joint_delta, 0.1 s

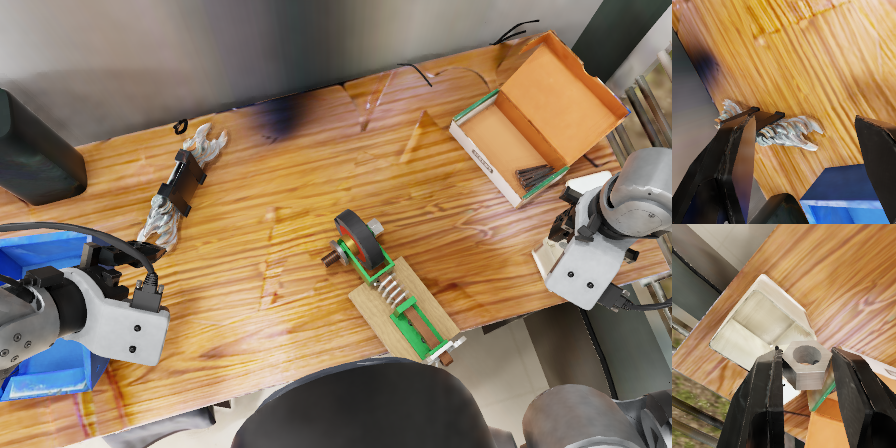R joints -130 -113 138 -13 -5 -35 62, 185 -283 105, 4 1 -100, 72 70 3, 26. L joints -83 104 -78 -16 -16 -25 -48, 258 166 145, 29 -49 -82, -68 50 -53, 55. Camera 87 15 698, 30 -8 -95, -27 -96 0

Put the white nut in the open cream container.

R508507508536494456489474 L500500500500500500500501
